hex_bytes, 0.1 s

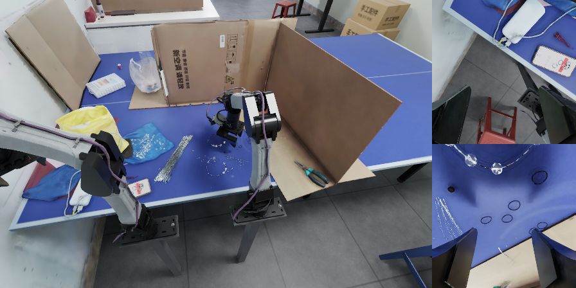R 100 742 693, -5 99 10, 43 -7 90, 70. L -526 463 315, -38 84 39, 71 -1 71, 87. Camera 793, 0 75 67, 100 0 0

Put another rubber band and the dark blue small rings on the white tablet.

80A8017FE8028037F932F800800800800800800000
